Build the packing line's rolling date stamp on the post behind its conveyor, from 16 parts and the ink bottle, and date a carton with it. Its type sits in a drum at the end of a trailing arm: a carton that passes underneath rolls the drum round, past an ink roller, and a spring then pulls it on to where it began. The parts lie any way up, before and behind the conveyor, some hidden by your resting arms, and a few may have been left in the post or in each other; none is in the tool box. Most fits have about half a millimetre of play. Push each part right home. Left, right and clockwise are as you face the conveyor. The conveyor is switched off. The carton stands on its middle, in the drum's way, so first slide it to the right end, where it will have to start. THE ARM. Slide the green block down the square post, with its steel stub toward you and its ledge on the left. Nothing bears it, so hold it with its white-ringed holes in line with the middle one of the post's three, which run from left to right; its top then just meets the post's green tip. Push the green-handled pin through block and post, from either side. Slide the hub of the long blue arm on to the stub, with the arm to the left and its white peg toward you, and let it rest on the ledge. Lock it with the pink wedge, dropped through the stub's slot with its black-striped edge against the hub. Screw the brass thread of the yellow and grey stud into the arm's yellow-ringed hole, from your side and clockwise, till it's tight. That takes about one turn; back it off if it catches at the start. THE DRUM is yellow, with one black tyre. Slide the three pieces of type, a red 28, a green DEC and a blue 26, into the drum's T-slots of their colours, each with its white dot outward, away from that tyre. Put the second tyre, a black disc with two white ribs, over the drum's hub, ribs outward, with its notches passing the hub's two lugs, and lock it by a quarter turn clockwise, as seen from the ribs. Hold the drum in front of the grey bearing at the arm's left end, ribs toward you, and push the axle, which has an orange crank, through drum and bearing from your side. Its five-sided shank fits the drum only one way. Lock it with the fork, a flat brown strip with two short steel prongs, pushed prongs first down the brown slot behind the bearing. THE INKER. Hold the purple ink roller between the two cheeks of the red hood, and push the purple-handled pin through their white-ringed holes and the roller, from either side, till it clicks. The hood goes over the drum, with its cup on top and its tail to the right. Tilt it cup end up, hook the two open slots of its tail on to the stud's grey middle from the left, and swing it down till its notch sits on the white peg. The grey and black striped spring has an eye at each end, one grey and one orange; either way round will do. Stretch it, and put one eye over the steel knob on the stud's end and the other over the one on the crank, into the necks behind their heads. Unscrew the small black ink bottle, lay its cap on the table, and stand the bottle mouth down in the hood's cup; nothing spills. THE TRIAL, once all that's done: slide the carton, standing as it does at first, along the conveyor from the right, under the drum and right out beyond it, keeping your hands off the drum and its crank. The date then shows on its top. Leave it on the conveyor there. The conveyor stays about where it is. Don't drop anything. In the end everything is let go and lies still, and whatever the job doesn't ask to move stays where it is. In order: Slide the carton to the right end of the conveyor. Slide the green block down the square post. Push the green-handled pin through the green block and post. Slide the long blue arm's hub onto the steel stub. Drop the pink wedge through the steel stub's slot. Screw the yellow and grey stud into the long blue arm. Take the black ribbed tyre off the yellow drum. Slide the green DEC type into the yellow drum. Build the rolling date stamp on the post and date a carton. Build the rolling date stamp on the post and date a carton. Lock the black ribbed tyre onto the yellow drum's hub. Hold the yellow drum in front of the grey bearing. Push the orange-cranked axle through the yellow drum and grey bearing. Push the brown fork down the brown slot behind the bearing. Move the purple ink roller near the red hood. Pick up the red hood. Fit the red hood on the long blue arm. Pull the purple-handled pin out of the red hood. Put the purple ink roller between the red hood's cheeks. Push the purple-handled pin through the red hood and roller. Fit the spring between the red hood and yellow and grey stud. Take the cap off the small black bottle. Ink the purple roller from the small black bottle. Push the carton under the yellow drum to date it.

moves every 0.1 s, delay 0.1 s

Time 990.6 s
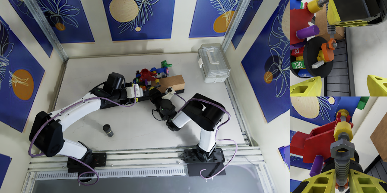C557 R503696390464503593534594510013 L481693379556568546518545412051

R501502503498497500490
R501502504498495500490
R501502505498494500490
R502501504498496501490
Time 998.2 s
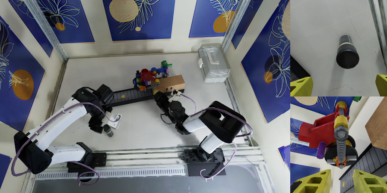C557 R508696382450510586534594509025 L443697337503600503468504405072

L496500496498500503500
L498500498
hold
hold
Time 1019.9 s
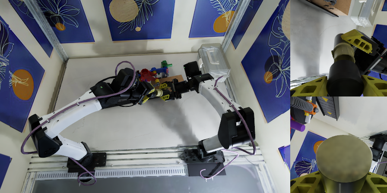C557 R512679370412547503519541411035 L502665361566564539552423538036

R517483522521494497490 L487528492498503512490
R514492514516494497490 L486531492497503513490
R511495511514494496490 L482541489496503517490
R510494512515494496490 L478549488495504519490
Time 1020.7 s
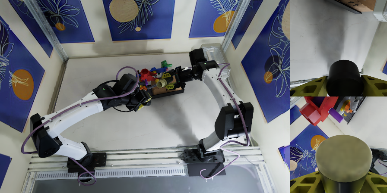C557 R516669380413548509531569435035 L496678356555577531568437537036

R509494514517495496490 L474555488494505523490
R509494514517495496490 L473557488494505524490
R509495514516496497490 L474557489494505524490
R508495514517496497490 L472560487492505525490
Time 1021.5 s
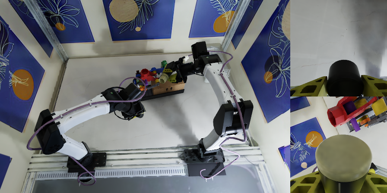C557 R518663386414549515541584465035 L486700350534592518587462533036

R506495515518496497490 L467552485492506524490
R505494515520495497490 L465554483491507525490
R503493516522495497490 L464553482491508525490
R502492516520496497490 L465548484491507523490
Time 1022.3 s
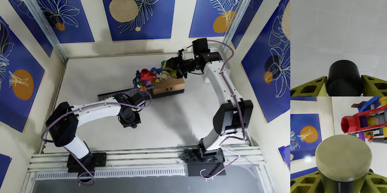C557 R518659390414547520548588498035 L476721344510599503597490523036

R497488522532492496490 L482537493498502511490
R496487521533491496490 L487532497499501509490
R494487520533491496490 L488526498499501508490
R492487519533491496490 L486522497499500508490
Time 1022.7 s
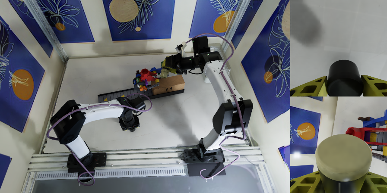C557 R517657394414545524550583523035 L474727342506600501597494522036

R491487519533491496490 L485519495499500508490
R491488519534491496490 L484518494499500509490
R490490518534491496490 L484517494498500509490
R489491517533491496490 L484516494498500509490
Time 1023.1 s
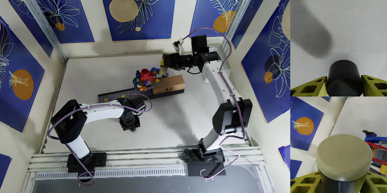C557 R515654396413541527549572549035 L475729343507600501597493522036

R487494515533491496490 L483516494498500509490
R487497514532492496490 L485514495498500508490
R486501513531492496490 L490509497499500506490
R485501512531492496490 L495503499500500503490
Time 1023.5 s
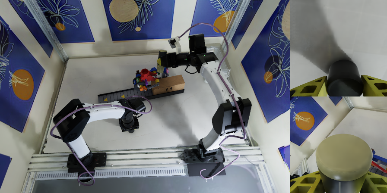C557 R511651398411536529545554571035 L472732342501600500598499522036

R484500511532492496490 L497501499
R483500510532493496490 L496501500
R482503508531493497490 L496501500
R483503507529494497490 L496501500
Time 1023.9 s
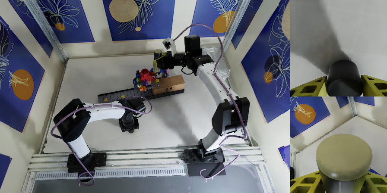C557 R505651399410532528538532587035 L472732342501600500598499522036

R486501507525496498490 L497501499
R488500507522497499490 L497501499
R491500507519498499490 L496501499
R491502506517499499490 L496501500
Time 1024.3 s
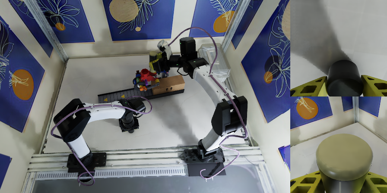C557 R500652398408529528532514594035 L472732342501600500598499522036

R492502505515499499490 L496501500
R491503505514499500490 L497501500
R492503505513499500490 L497501499
R495503506511500500490 L497501499
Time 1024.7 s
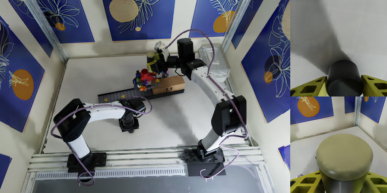C557 R498652398408527527529504596035 L472732342501600500598499521036

R498502507508501500490 L497501499
R500503507506502501490 L497501499
R500503507505502501490 L497501499
R500504507505502501490 L497501499
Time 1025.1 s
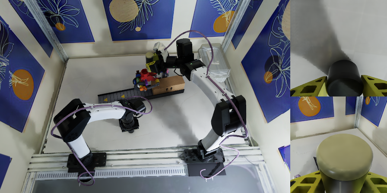C557 R497652397407526527528499596035 L472732342501600500598499521036

R500503506504502501490 L498501499
R500502506504502501490 L498501499
R500499504503501501490 L497501499
R500497503 L498501499
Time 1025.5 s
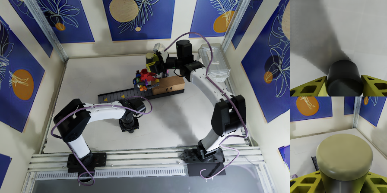C557 R497653398408525529529497596035 L472732342501600500598499521036

R500499502 L497501499
L497501499
L498501499
R500502500 L498501499
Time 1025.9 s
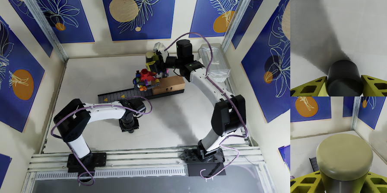C557 R497652399407524530529495595035 L472732342501600500598499521036

L498501499
L498501499
L498501499
L498501499499500501516
L498501499499500501516
L499500498499500501512
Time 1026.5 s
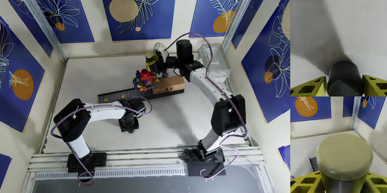C557 R497653399407524530529495595035 L470733342498600501598502521045

L506496498499500497500
L509494500499500495500
L510494500499500495500
L510484500499500495500
L510473500499500495500
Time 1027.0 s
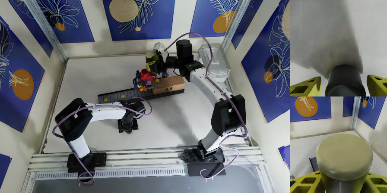C557 R497653399407524530529495595035 L468734342495600501598505521051

R489500507 L511460506504502495500
R477498515 L513450512509504494500
R476505516 L514452518515507493500
R481507512 L512458525519510494500
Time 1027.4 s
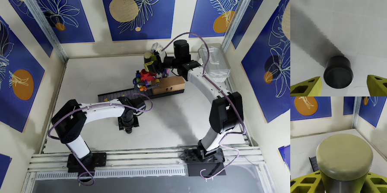C557 R493656401408526528528497596035 L471725344498600504598501521051

R492507507503501502490 L512464528523512496500
R497506506504502503490 L514465533525514496500
R498504504504501503490 L519462537528514494500
R498500504503501503490 L523458542530515492500
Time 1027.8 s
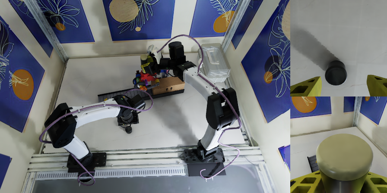C557 R490661403408527528528498596035 L471718348499598519599499512051

R498494504504501503490 L526455544532514490500
R498491503504501503490 L526454546532514490500
R498493502503501502490 L526453545532514490500
R498494502 L525454544532514491500
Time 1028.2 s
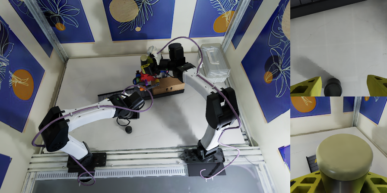C557 R490662403408525529529497596035 L474709357506592539600494498051

R499494501 L523453543533513491500
R499496500 L522452542533512491500
R499497499 L521450542534512491500
R499498499 L521446543535511491500
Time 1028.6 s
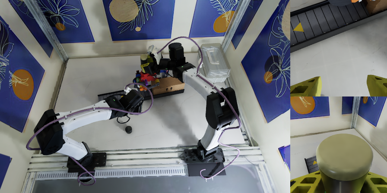C557 R490661404408524530530496595035 L478702366515581557598494483051

L517453534528508491500
L517452532527508491500
L516453530526507490500
L515453529525507490500
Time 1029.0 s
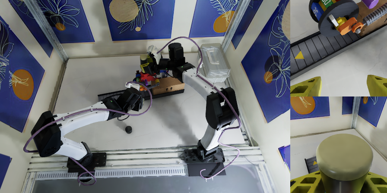C557 R489661404408524530530496595035 L481696373523569569596496472051

L513457524522505490500
L513456521520504490500
L513458519519504490500
L512459518519504490500
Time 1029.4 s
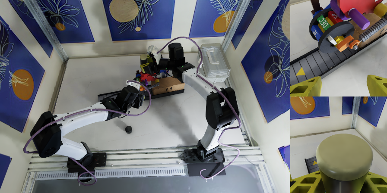C557 R489661404408524530530496595035 L482692378527560575594499467051

L510460517518504490500
L510461516517504490500
L511460515517504490500
L512460514516504489500
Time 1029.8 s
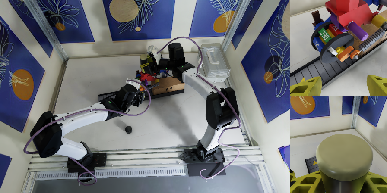C557 R489661404408524530530496595035 L483690381529555579593502464051

L512463512515504489500
L510466509513504490500
L510469507511503490500
L510470506510503490500
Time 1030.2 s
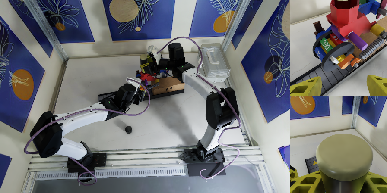C557 R489661404408524530530496595035 L483688383531550581593503463051

L510470506510503490500
L510470505509503490500
L509472505509503491500
L507475504508502491500
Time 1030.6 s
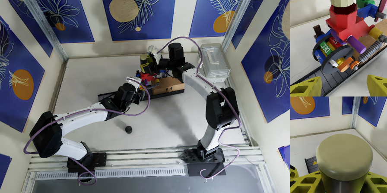C557 R489661404408524530530496595035 L484686383532548582593502462051

L506481504506501493500
L504489503504500495500
L503494503502500497500
L502497502
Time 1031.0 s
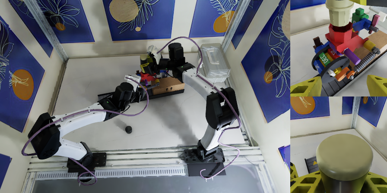C557 R489661404408524530530496595035 L485681384536541584592499461051

hold
hold
L500502500
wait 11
R501502500
R502505501500499500490
R503507501
R503507501
R503507501
R502507500
R501507500
R501507500
R501507500
R501506500
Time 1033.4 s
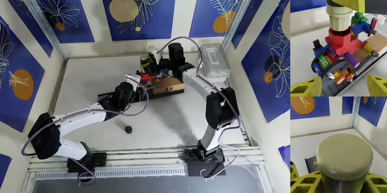C557 R489661404408524530530496595035 L486680384537539584592498461051

R501504500
R501501501
R501501502
R501500502
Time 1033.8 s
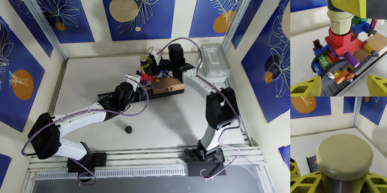C557 R490662403407524528528497596035 L486680384537540584592498461051

R500502502
R500503501
R500503501
R500503501
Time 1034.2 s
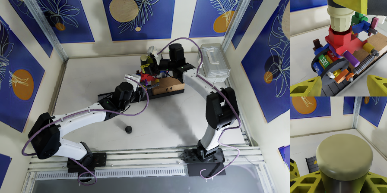C557 R490662404407523528528496596035 L486680384537540584592498461051

R500503501
R500503501
R500502501
R500502501
R500502501
R500502501
R500502501
R500502501
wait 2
